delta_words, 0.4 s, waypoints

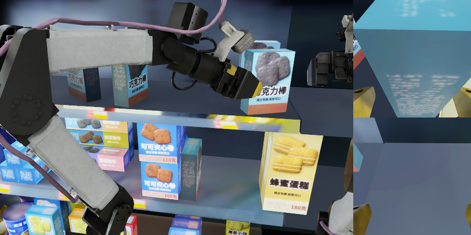R 360 168 624, 11 55 83, 99 0 -13, 94. L 156 174 615, 91 37 20, 22 -1 -98, 75. Camera 487, 0 38 93, 100 0 0

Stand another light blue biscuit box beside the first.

R right 0 L right 8 down 2 away 2 tipaway 1 tipright 1 close 50
